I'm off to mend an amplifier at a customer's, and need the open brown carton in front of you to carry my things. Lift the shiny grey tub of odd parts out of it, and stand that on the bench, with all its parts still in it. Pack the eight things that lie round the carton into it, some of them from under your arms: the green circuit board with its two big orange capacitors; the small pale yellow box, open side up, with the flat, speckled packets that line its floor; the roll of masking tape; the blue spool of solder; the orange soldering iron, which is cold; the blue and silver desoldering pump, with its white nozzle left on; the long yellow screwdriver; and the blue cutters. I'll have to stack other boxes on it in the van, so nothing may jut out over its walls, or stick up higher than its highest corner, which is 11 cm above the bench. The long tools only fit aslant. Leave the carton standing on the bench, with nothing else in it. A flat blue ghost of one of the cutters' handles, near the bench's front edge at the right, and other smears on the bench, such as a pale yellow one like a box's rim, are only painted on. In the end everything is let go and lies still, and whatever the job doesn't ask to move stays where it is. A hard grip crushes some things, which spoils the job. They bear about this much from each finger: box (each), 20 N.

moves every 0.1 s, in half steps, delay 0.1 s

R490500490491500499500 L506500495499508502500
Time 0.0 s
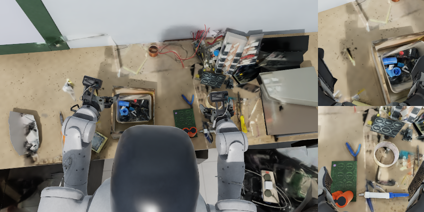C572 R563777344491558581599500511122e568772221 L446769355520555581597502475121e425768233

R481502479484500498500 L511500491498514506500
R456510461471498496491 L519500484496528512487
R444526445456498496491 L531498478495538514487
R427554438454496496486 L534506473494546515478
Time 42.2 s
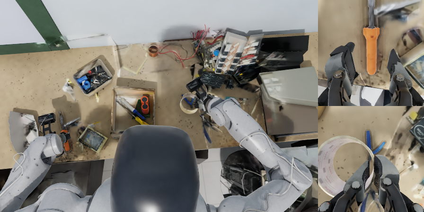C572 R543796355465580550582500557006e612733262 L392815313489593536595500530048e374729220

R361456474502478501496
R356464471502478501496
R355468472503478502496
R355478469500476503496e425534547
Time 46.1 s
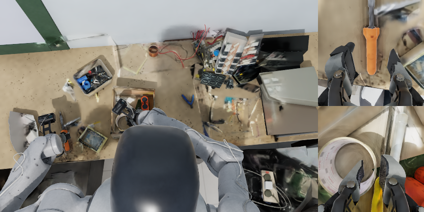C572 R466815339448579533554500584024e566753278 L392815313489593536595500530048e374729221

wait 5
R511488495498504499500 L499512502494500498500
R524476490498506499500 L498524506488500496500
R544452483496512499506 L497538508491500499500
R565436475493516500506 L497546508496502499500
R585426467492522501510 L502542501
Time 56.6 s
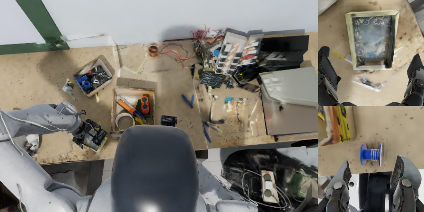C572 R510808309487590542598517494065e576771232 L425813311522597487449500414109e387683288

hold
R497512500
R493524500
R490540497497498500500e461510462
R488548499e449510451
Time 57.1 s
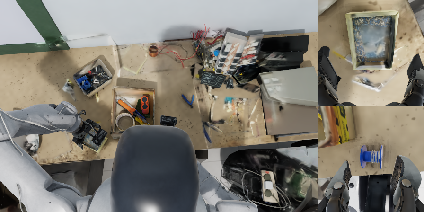C572 R510811310487590542598517495065e574771231 L425812311522597487449500414109e387683288

R489544495
R492534494
R497516498500500500460e478502479
R500506500500500500460e483502483
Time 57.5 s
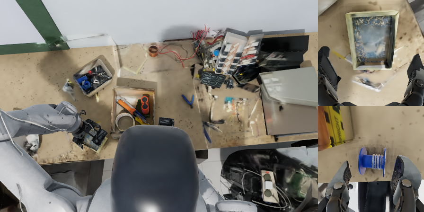C572 R508818310486590541598517495060e567772225 L425812311522597487449500414109e387683288

R498502499499502502460
R500502497500500500461
R500502497500500500461
R500502497500500500461
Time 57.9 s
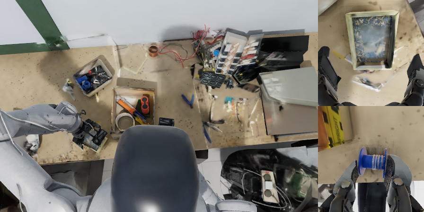C572 R508818310486590542598517495041e565773223 L425812311522597487449500414109e387683288

hold
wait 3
R498482499
R498462499
R500424507502482497490
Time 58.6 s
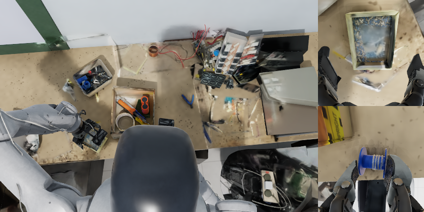C572 R508817308486591540598517494041e567772224 L425812311522597487449500414109e387683288

R500400510505464496490e516500539
R500390517509450494490e654432684
R498396516506446495490
R515414528511434481490e636386698
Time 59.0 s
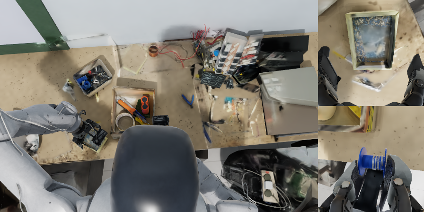C572 R503801307475590535596520519041e576769239 L425812311522597487449500414109e387683288

R504420540513432482490e565404645
R467442550514438490490
R439466547511442495490
R421482544507442497490e457464577
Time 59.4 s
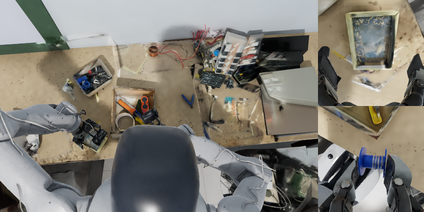C572 R500789312468591526578509562041e589754266 L425812311522597487449500414109e387683288

R416486545508442499490e453454582
R419488551510442497490
R419488548508440496490
R415488547507440497490
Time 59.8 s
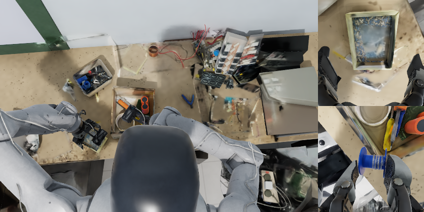C572 R485788319461591514545505589041e579747280 L425812311522597487449500414109e387683288

R411488545506442499490e424436568
R416490541506448499490e424430561
R430488543510452497490
R446490530507464497490
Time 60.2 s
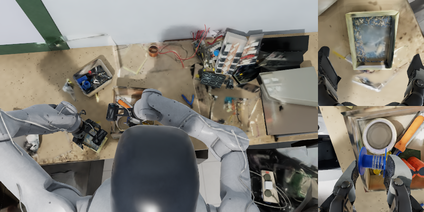C572 R469788326459591500505502600041e565737291 L425812311522597487449500414109e387683288

R459490520504478498490
R477494511503490500490e476474513
R489494505e494482508
R499494504
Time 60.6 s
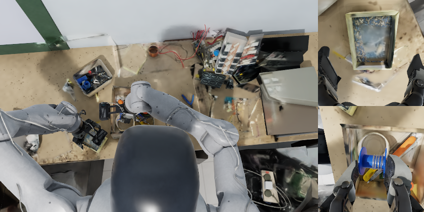C572 R463787329461592496491500600041e556732294 L425812311522597487449500414109e387683288

R498494503
R498494503
R498496503
R499496502
hold
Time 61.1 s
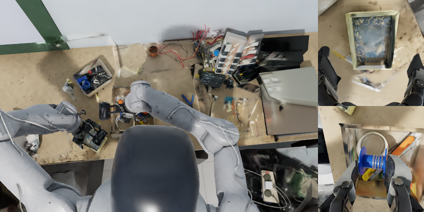C572 R463787330461592497491500600041e556731295 L425812311522597487449500414109e387683288

hold
R497504498493504503490
R495508497486510502490
R495526494477520501490
R491538491470524501490
R496568492480514500490e477512494
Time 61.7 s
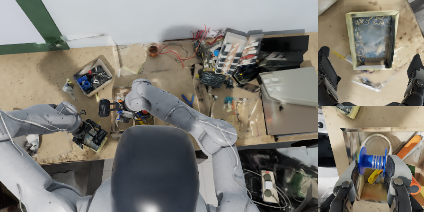C572 R462790329459591490500511599041e554732294 L425812311522597487449500414109e387683288

R497590498493506500490e481518489
R505598496
R503592495
R502566494
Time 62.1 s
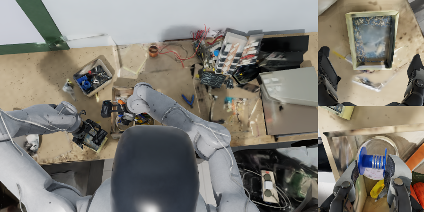C572 R461805329458590487505516599041e550735292 L425812311522597487449500414109e387683288

R502548494
R498522496498500499514
R500510497498500499507
R503504500500500500506
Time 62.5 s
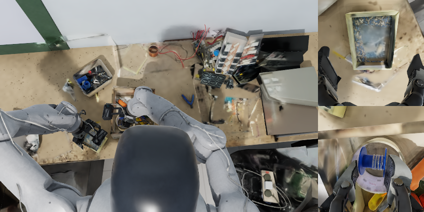C572 R461813329458590486505517598045e548738290 L425812311522597487449500414109e387683288

R503504500
R504504498
R504504498
R504504501
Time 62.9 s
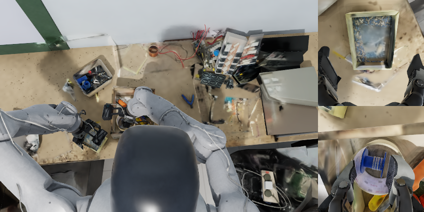C572 R461813329458590486505517598048e548738290 L425812311522597487449500414109e387683288

R504504501
R503504500
hold
hold
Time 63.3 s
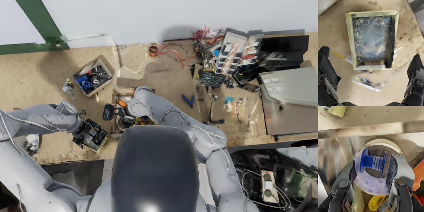C572 R461813329458590486505517598048e548738290 L425812311522597487449500414109e387683288

hold
R500482500 L501516498
R502464501 L503530495
R530446517501514498500 L503546495
R558438532502528497500 L502552497
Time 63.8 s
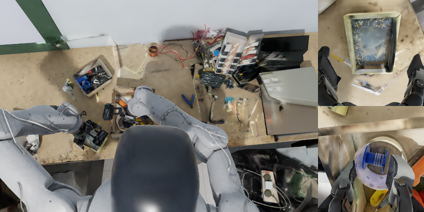C572 R462810328459590487507517598048e551737291 L426816311523597487449500414109e388685290

R595446546505542494504 L500544497
R615452553505550494505 L500530497
R625462555505552494507 L503514500500502500495
R627468557505554494505 L503506500500502500495
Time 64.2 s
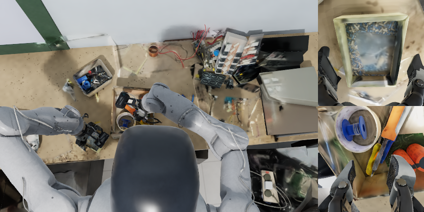C572 R481801337462593501538514591052e568736291 L426823310522597487449500414108e390690293

R627484557504552491506 L502502501500500500494
R628498555504550491505 L502502501500500500494
R625518553503548492507 L500500503500500500494
R623532551505546494505 L500500500500500500494
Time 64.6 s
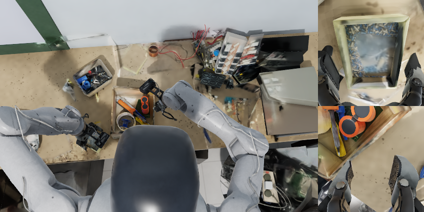C572 R506799348472595516569508572059e583736287 L426824310522597487449500414100e391691293

R619546551505544494507 L500500500500500500494
R620554549502544494505 L500500500500500500494
R606552544502540494506 L500500500500500500494
R594548540502534494500 L500500500500500500494
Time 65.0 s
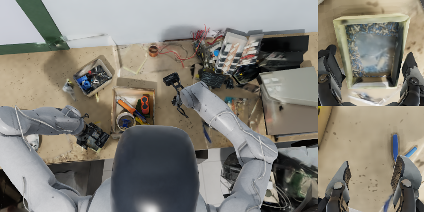C572 R530809358483595526588503547066e590737282 L426824310522597487449500414092e391691293

R562534527502524497500 L500500500500500500494
R543522519501516498500 L500500500500500500494
R517508510500508500500 L500500500500500500494
R505500506 L500500500500500500494
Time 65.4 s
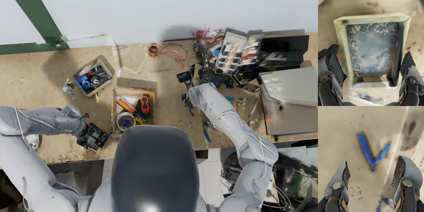C572 R542816362490595529594500533069e591739280 L426824310522597487449500414088e391691293

R495494504 L500500500500500500507
R495494504
R493494503e495508497
R495496504e495508497
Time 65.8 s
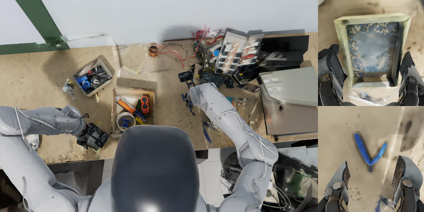C572 R543815363491595529595499532069e590739280 L426824311522597487449500414087e391691293

R494500501
hold
hold
hold
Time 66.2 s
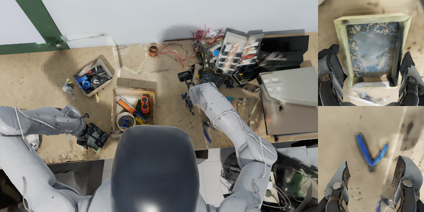C572 R542815363490595529595500532069e590740280 L426824311522597487449500414087e390690293

L500484500
L500468500
L499434502
L498410503
L509386511
